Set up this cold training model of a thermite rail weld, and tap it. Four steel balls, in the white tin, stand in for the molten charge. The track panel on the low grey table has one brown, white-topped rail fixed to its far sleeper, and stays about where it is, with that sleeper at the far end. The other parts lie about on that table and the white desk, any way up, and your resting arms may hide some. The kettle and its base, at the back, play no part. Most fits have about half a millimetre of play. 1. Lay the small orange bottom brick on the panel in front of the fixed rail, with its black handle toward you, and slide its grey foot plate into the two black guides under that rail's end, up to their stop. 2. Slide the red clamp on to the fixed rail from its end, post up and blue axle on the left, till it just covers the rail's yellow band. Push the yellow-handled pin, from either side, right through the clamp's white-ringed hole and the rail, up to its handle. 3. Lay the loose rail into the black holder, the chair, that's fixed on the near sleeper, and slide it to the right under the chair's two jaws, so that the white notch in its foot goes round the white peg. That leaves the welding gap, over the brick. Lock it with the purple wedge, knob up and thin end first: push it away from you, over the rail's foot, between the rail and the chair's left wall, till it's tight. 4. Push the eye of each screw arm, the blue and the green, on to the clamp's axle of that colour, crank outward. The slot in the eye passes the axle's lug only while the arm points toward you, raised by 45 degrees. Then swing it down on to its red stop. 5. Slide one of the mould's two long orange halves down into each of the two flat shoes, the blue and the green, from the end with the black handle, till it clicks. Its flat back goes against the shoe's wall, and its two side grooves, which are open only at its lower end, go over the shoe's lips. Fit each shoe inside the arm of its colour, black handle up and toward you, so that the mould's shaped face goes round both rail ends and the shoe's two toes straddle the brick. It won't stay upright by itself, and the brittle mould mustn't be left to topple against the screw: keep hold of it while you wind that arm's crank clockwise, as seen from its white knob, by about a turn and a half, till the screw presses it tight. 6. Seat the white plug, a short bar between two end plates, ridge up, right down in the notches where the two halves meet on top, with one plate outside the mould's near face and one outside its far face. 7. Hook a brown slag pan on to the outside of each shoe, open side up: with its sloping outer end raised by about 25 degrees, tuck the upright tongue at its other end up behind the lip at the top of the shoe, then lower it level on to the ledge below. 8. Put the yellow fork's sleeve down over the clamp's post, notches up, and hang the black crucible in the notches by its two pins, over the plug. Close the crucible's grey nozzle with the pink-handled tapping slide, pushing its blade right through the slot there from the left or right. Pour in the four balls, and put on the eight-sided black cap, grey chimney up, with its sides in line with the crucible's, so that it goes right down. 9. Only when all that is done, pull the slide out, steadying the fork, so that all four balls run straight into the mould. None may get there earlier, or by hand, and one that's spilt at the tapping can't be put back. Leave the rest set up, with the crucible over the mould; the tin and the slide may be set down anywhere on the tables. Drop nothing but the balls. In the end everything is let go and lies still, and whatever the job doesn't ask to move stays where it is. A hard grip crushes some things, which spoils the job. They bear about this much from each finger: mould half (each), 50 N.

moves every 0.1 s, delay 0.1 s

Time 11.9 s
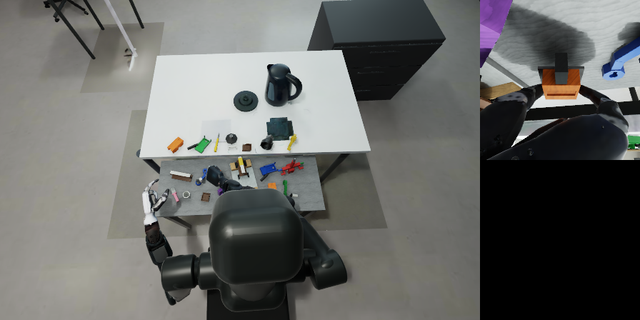C567 R461784350509579560401499516038e540742297 L407735319569498572434458562051e429763217

R500493500
hold
hold
R500502499
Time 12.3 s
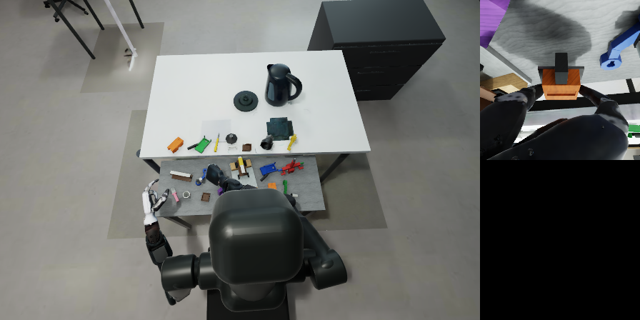C567 R461781351509579561401499516038e541741298 L407735319569498572434458562051e429763217

R500502499
hold
hold
R508489499498497504490
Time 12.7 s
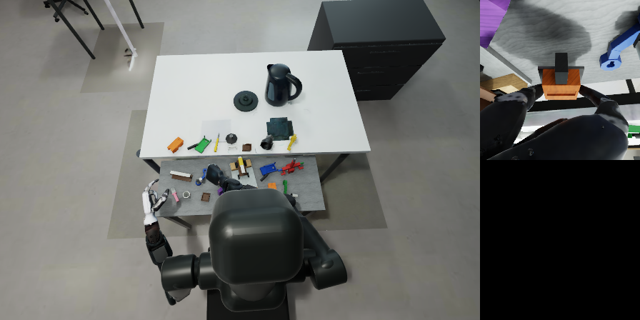C567 R461781351509579560401499516038e541741298 L407735319569498572434458562051e429763217

R516478499497495509490
R528471501499494512490
R536471502500493513490
R539481498500492513490
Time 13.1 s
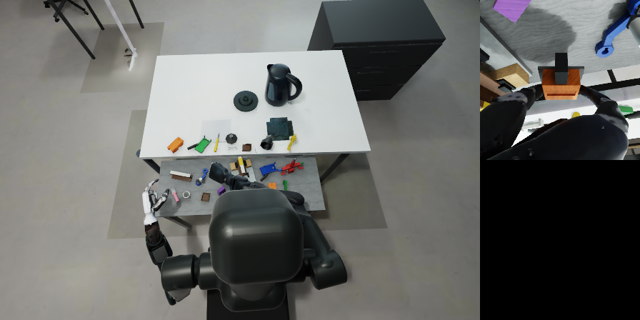C567 R465772349493582557401486507038e552740300 L407735319569498572434458562051e429763217

R540489498501492513490
R542497494501493513490
R543502492501493512490e553496487
R543501489502494512490e551494486
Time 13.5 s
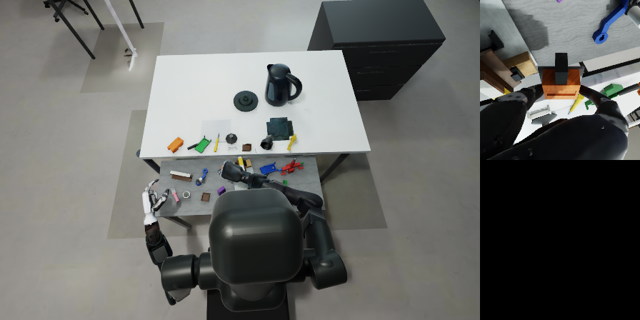C567 R476765347469577555406466494038e571740299 L407735319569498572434458562051e429763217

R544498489504494511490
R541496489506494512490
R537498490506495511490
R526503493503498506490
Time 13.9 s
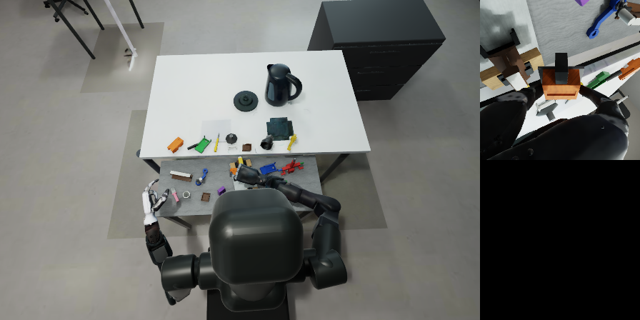C567 R489761343448565555416449481038e587739294 L407735319569498572434458562051e429763217

R522508494503498504490e517495492
R518506493504496505490e514495495
R517506493504496504490
R516505496503498503490
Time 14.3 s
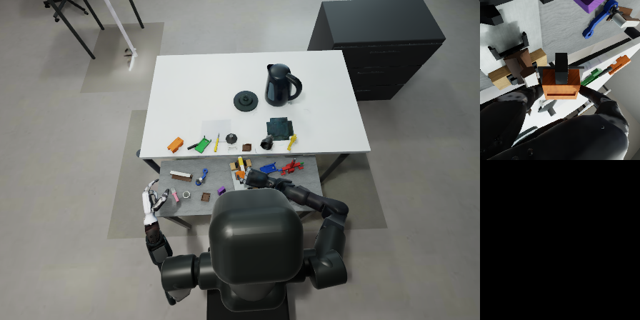C567 R497762340440558555422443474038e594738290 L407735319569498572434458562051e429763217

R510504498
R508505498501500501490
R507504496501499502490
R507504496501499503490
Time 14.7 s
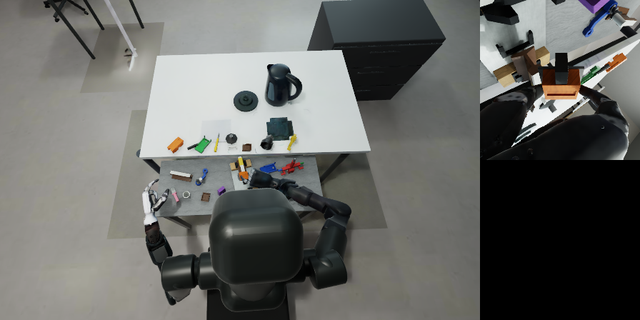C567 R500763339437555555424441472038e596738289 L407735319569498572434458562051e429763217

R508506496501499502490e504497500
R508506496501499502490e504496500
R507504497
R504501500
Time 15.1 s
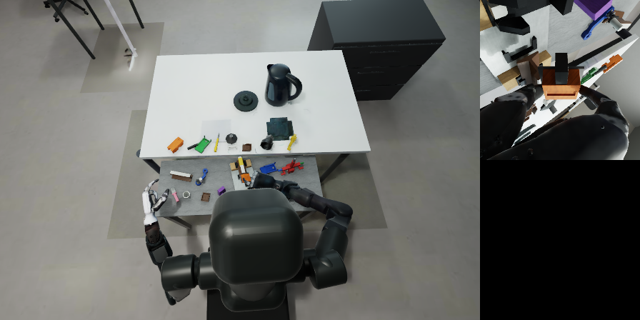C567 R503765337434552554427439469038e597737288 L407735319569498572434458562051e429763217

hold
hold
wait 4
R496508501499500493490
R492515503497501486490
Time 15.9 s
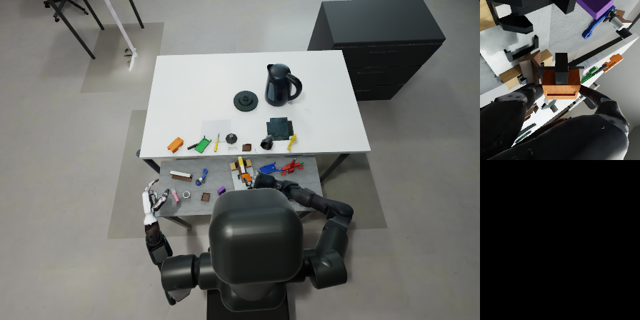C567 R503765337435553554426440470038e598737289 L407735319569498572434458562051e429763217

R490515503498501483490
R488512502500499483490
R490511503501500483490
R491510504501500483490
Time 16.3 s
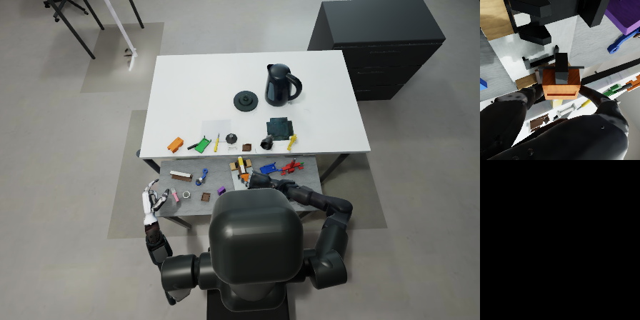C567 R502773340451568555413458474038e596734292 L407735319569498572434458562051e429763217

R492508503502500483490e492487519
R495509503502500483490e491486519
R496506502503501483490
R496506501503501483490
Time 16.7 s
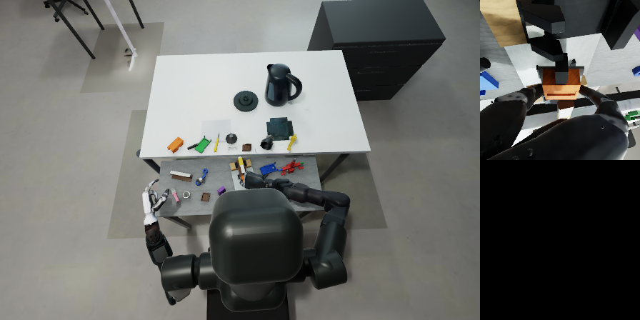C567 R502779340471577557405481476038e594731298 L407735319569498572434458562051e429763217

R494505497503499486490
R493505496502498490490
R495504497502498493490
R496504498502499496490e494494509
